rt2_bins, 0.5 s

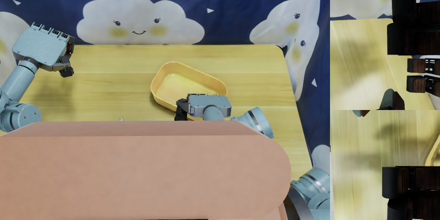R 328 -108 76, -59 14 -79, -68 45 59, 145, tips -77 -43 123, -127 -206 89, -100 -216 87, -14 -81 61, 5 -92 51. L 508 274 167, 2 15 -99, 100 9 4, 21, tips -72 82 101, -70 109 105, -48 122 106, -12 82 60, 8 91 52. Camera 8 -14 846, 44 -2 -90, -1 -100 1

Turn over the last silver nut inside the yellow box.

0 128 128 125 128 128 128 0 128 128 128 128 128 128 128 128 128 128 128 128 128 128 128 128 128 128 128 128 128 218 128 128 128 128 128 128 128 128 128 128 128 128 128 128 128
